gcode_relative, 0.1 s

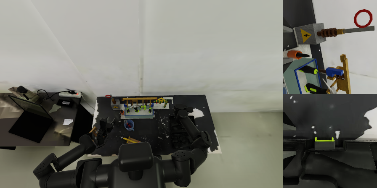R 443 -392 34, -1 -1 -100, -100 5 1, 37. L 393 208 201, 83 -26 -50, -30 -95 0, 45. Camera 44 -28 1300, 46 -3 -89, -6 -100 0

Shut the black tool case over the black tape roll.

T1 G91 G1 X0.0 Y-0.3 Z-2.7 A0.0 B0.0 C0.0 S37.8
T2 G91 G1 X0.0 Y0.0 Z0.0 A0.0 B0.0 C0.0 S46.4
